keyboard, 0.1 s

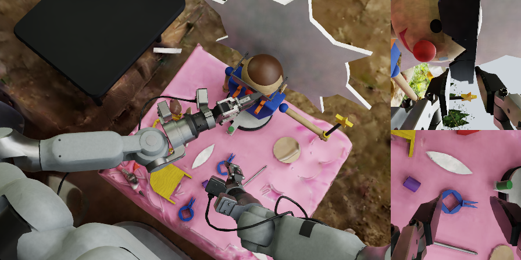R 77 1163 189, -17 80 58, 39 -48 78, 56. L 155 969 343, 91 0 40, 1 -100 0, 28. Camera 1275, 0 97 26, 100 0 0

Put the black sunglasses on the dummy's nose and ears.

L> f2 x28
